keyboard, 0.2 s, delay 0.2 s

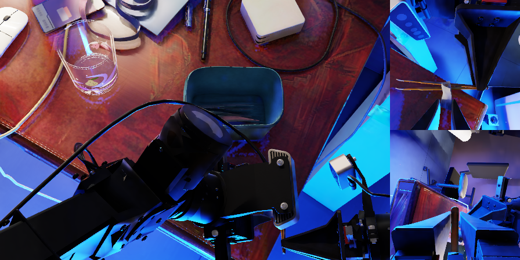R 142 616 89, -94 35 -1, -35 -94 -2, 11. L 106 611 129, 74 67 1, 2 -1 -100, 12. Camera 689, 4 93 36, 100 -4 0

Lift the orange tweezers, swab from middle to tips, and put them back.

R> s2 x5 L> f1 w5 x4
